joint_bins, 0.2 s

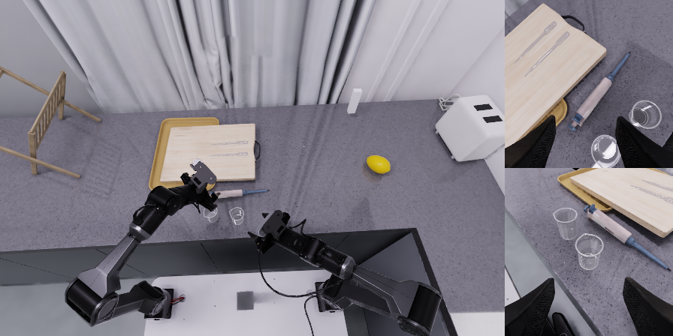R joints 53 55 -31 -15 15 15, 191 -61 107, 52 64 -57, 77 -63 0, 72. L joints -34 76 -72 -2 50 19, 301 91 172, 52 -37 -77, -73 -66 -18, 60. Camera -100 -40 950, 52 -1 -86, -4 -100 -1

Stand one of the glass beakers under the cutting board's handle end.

128 128 128 128 128 128 184 125 109 153 131 121 106 163
